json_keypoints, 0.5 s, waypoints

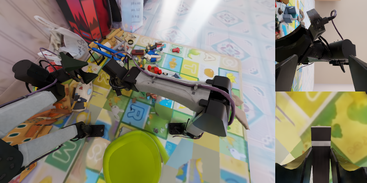R 272 129 109, 42 46 -78, 34 -88 -33, 30. L 294 224 249, 50 -86 0, 1 0 100, 86. Camera 62 7 571, 34 -3 -94, -2 -100 2
{"right": {"points": [221.3, 73.5, 202.7, 263.7, 150.8, 117.5, 280.8, 106.9, 100.9]}, "left": {"points": [234.3, 327.7, 249.5, 294.9, 224.2, 302.4, 294.1, 223.7, 196.6]}}

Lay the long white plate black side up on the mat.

{"right": {"points": [206.1, 81.2, 134.2, 257.5, 114.1, 30.4, 265.8, 95.9, 30.7]}, "left": {"points": [234.3, 327.7, 249.5, 294.9, 224.2, 302.8, 294.1, 223.7, 196.2]}}
